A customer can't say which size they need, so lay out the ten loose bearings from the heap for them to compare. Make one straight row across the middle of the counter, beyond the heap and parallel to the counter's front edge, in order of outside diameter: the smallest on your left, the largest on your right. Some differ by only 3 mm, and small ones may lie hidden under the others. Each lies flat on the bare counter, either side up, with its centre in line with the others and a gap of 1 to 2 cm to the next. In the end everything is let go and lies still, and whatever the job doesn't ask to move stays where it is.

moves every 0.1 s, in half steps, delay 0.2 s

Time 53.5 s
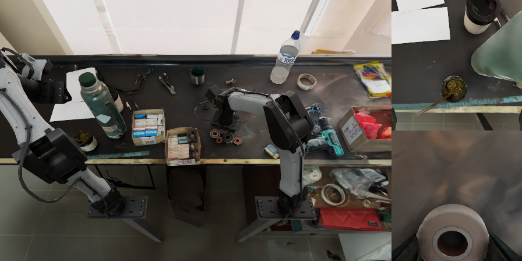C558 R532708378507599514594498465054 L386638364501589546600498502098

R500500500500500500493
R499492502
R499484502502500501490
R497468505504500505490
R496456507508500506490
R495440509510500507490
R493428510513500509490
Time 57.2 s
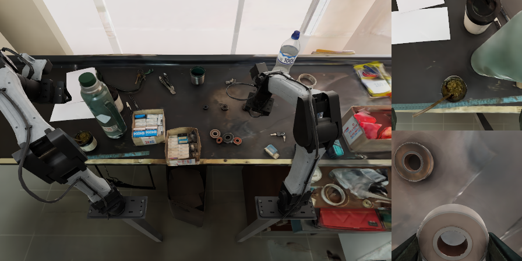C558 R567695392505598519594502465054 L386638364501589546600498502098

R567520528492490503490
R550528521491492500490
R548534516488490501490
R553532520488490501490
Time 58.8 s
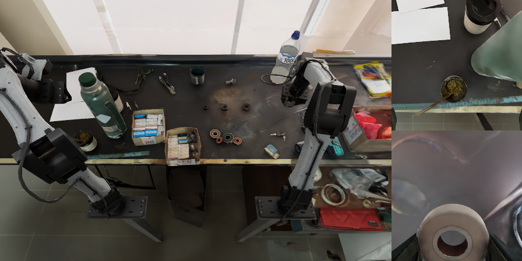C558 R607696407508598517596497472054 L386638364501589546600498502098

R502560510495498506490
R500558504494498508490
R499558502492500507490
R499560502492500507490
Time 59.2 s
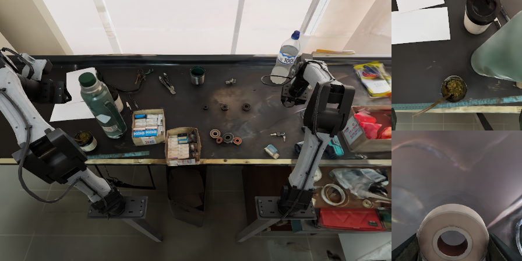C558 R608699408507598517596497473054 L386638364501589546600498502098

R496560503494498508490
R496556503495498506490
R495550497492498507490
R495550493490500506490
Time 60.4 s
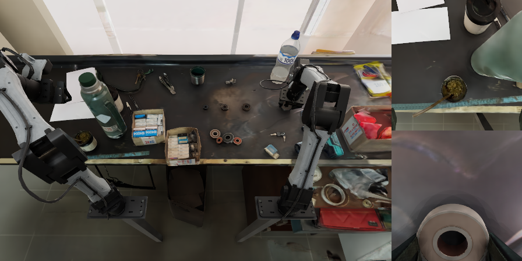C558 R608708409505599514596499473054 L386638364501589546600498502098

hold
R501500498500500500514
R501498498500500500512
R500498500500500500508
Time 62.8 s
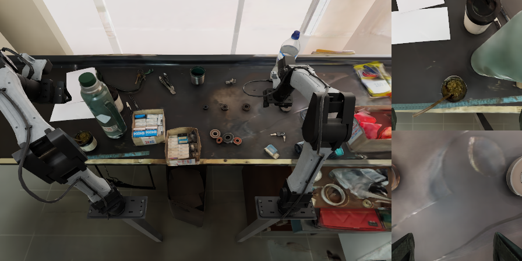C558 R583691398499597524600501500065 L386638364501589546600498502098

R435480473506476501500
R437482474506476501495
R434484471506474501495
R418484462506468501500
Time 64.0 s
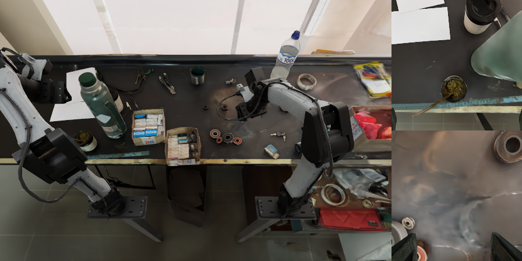C558 R552690382488596525592501540061 L386638364501589546600498502098

R442484472506480501500
R444486473506482501500
R443486471506482501500
R436486467506482501500
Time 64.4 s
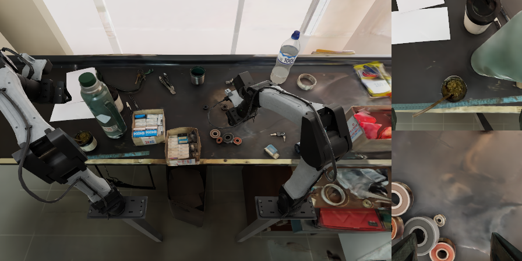C558 R542690377485596524586501551061 L386638364501589546600498502098

R456486477506488501500
R466486483505492503500
R470486484505494503500
R468486483505494503500
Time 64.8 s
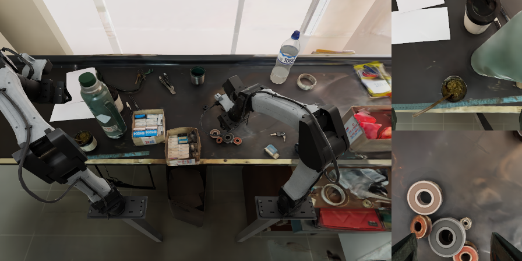C558 R533690373482596523580501560061 L386638364501589546600498502098

R470488484506496501500
R477488488
R484488492
R488488494
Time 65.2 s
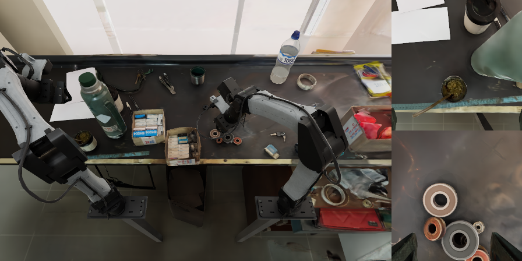C558 R528690371480595523577501563061 L386638364501589546600498502098

R486488493504502500500
R483488494
R481488493
R486488497
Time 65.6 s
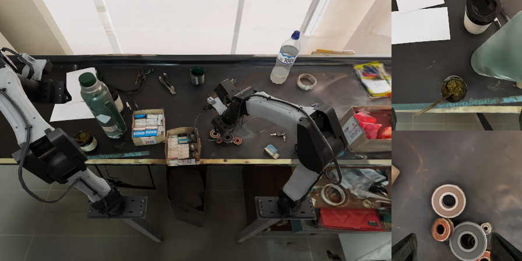C558 R526690369480595522577501564061 L386638364501589546600498502098

R491488500
R494488503
R495488504
R495488504
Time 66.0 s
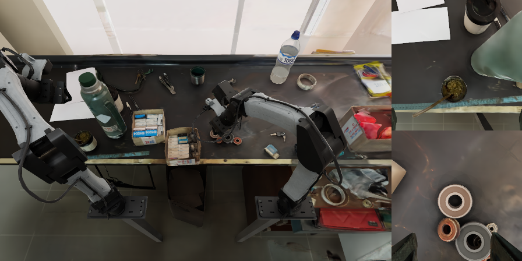C558 R525690368480595522577501564061 L386638364501589546600498502098

R494488503
R494488503
R495488504
R497488505
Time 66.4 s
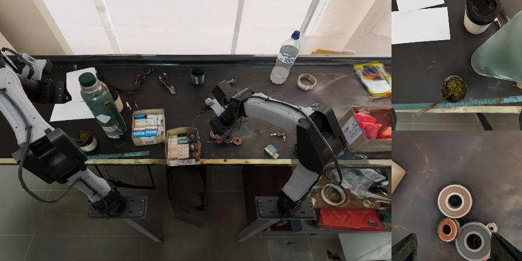C558 R525690368481595523577501564061 L386638364501589546600498502098

R497488505
R498490504
R496490503
R497494501
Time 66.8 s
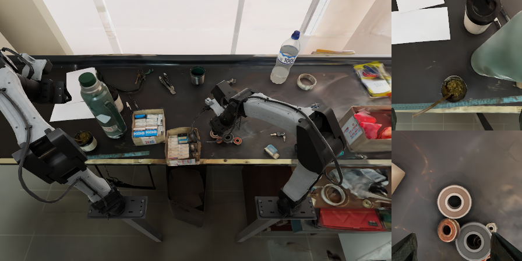C558 R525689368481595524578500563061 L386638364501589546600498502098

hold
hold
hold
R499516502
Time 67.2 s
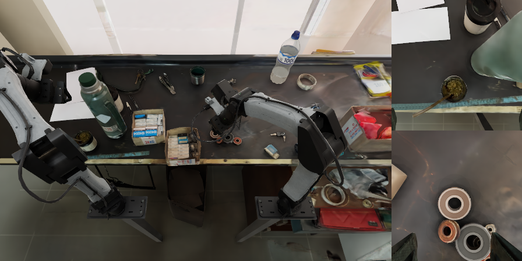C558 R524688369480595525578500563061 L386638364501589546600498502098

R495532504
R495560506498498499505
R499586502491498495505
R507590490487498491500
R513592484485498490500
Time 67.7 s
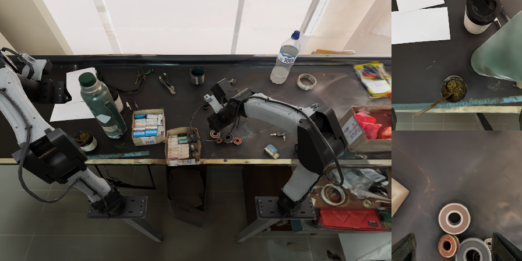C558 R522688372476592530578500563064 L386638364501589546600498502098

R513584484487498491500
R513582484487498491500
R514582482487498491500
R515574481487498491500
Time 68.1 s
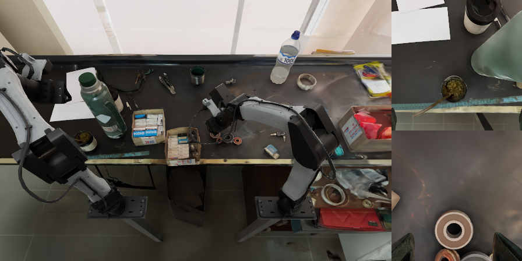C558 R521696373476592530578500563065 L386638364501589546600498502098

R515568481487498491500
R515566481488498492500
R514564482488498492500
R513564484487498491500
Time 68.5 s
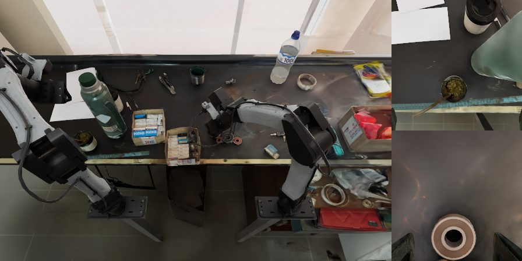C558 R520700374476593530578500563065 L386638364501589546600498502098

R512562486487498491500
R512556486488498492500
R512546486490498493500
R513542484490498493500
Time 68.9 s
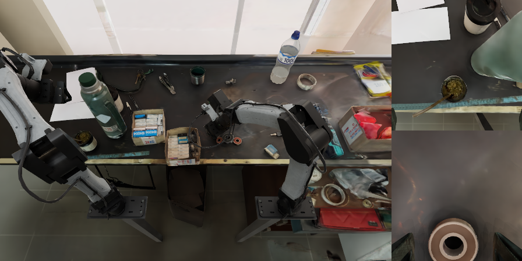C558 R520704374477593529578500563065 L386638364501589546600498502098

R514542482488498492500
R514542482490498493500
R513542484490498493500
R513538484490498493500
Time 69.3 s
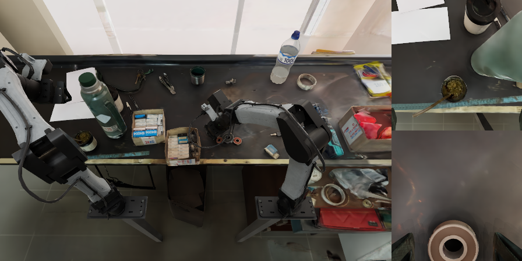C558 R520704374477593529578500563065 L386638364501589546600498502098

R508524488493500496500
R505512494
R504504497
hold
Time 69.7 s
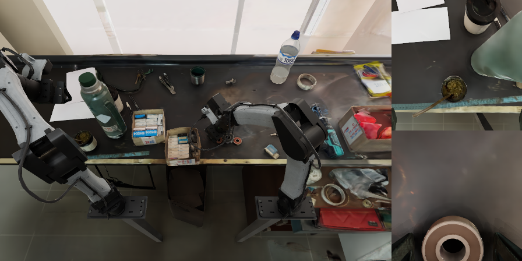C558 R522709372480595525578500563065 L386638364501589546600498502098

hold
hold
R500500500500500500474
R498500499500500500474
R500500500500500500487
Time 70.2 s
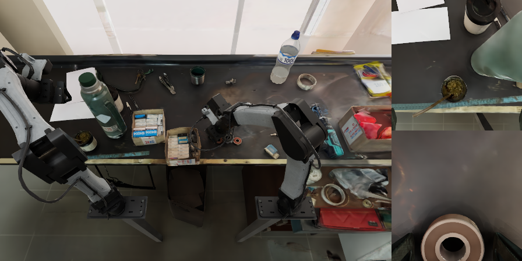C558 R522709372480595525578500563059 L386638364501589546600498502098

R500500500500500500493
R500500500500500500493
R500500500500500500493
R499492502
R497484501504500502490
R495468504504500505490
R496454507508500506490
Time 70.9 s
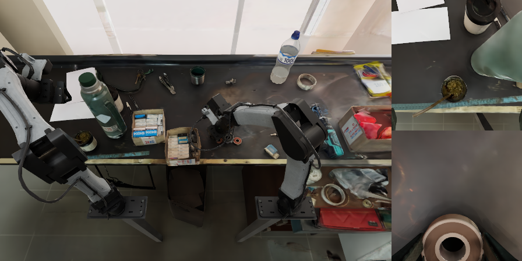C558 R522709372480595525578500563047 L386638364501589546600498502098

R493438510510500507490
R489424512512500511490
R486420518516500513490
R483420520518500514490
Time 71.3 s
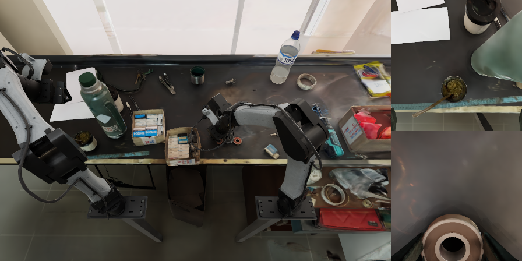C558 R522708371481595524578500563047 L386638364501589546600498502098

R484432519514500512490
R486444518512500508490
R486448518512500508490
R485448519512500508490
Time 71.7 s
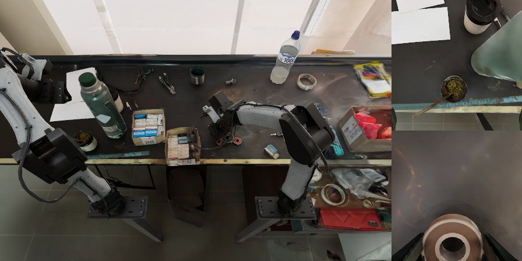C558 R522704371479594526578500563047 L386638364501589546600498502098

R485448519512500508490
R485448519512500508490
R486456518512500508490
R493472510506500505490
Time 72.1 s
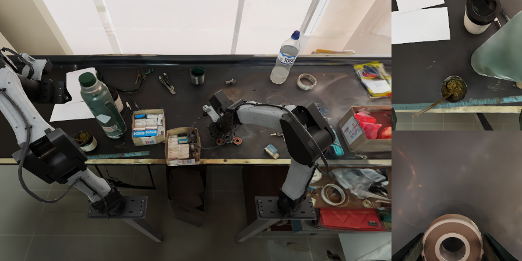C558 R522702372478594527578500563047 L386638364501589546600498502098

R498490504
hold
hold
hold
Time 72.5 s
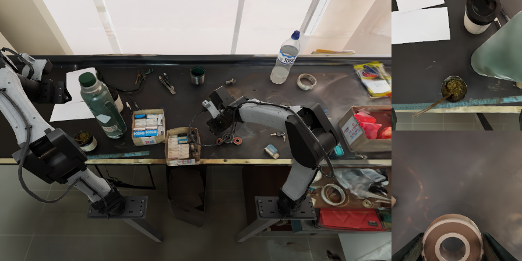C558 R521698374475592531578500563047 L386638364501589546600498502098

R519502512500504500490
R539502525500508500490
R560502536498516499490
R575502543496520498490
R570502538496520498490
R567500541497522501490
R567502541497522501490
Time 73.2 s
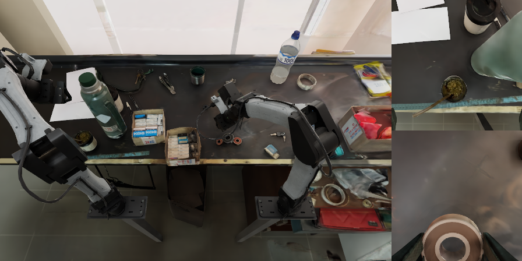C558 R530698379479592532583500555047 L386638364501589546600498502098

R569506540496524500490
R571510541494526499490
R573514542492528498490
R572522539490528497490
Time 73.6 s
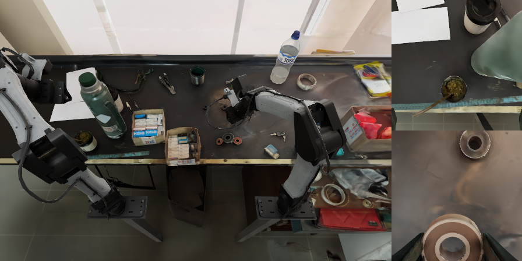C558 R542696387483592535590500544047 L386638364501589546600498502098

R575528539488530496490
R576530539488530498490
R576528541489532499490
R577530542490530497490
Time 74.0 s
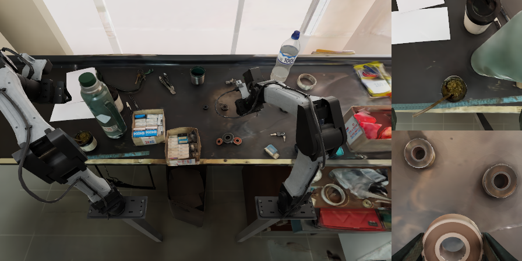C558 R553694394488593535595500531047 L386638364501589546600498502098

R576532541490528497490
R569534536490526497490
R564544533490522497490
R553550528490516497490
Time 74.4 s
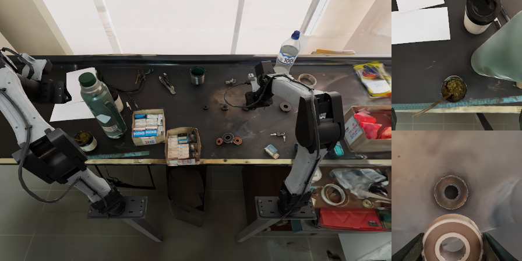C558 R565695402493593535598501518047 L386638364501589546600498502098

R546554524490512497490
R531546514492508498490
R520546510494506499490
R512548508496504498490
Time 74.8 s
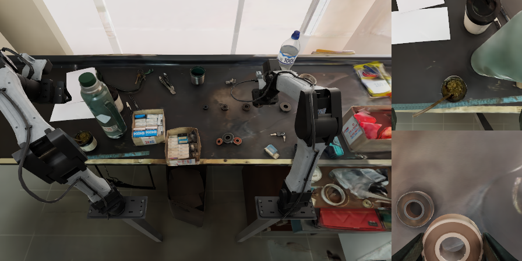C558 R573698407496594534600501510047 L386638364501589546600498502098

R509552509495502497490
R510556503492502498490
R512554499492502498490
R511550501492502498490
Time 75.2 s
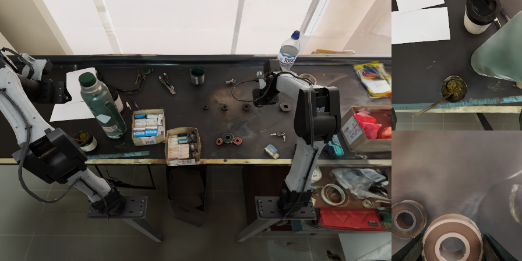C558 R574700409496594535600501509047 L386638364501589546600498502098

R510550498492502498490
R508554497492502498490
R508548497494502499490
R508544493492502498490
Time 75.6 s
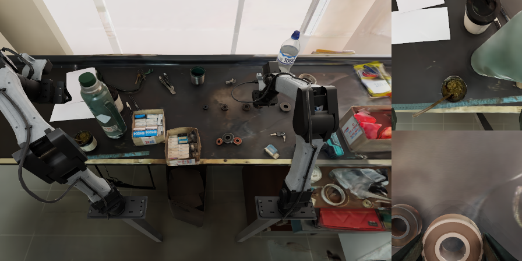C558 R574703410496594534600501509047 L386638364501589546600498502098

R509542491492502498490
R510544489490502497490
R510544489490502497490
R508542488490502497490
R507534490492502498490
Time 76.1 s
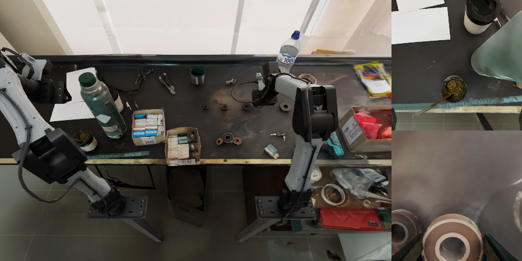C558 R574704411496594535600501509047 L386638364501589546600498502098

R506520492
R504512493
R504510493
R501508494
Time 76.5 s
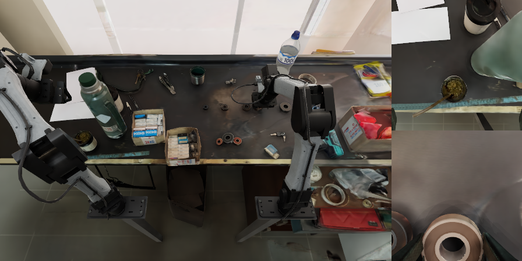C558 R575708410497595532600501508047 L386638364501589546600498502098

R500504496
R501502498
hold
hold
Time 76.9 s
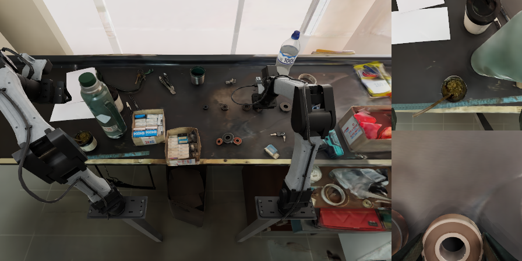C558 R575709409497595531600500508047 L386638364501589546600498502098

hold
R500500500500500500514
R500500500500500500508
hold
hold
